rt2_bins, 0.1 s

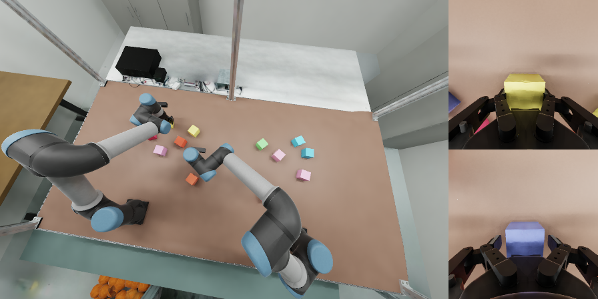R 375 156 43, 0 0 -100, 2 -100 0, 85. L 658 478 39, 0 0 -100, 12 -99 0, 54. Camera 250 -34 959, 27 4 -96, 15 -99 0

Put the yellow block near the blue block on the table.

0 128 128 128 128 128 128 0 128 128 129 128 128 128 213
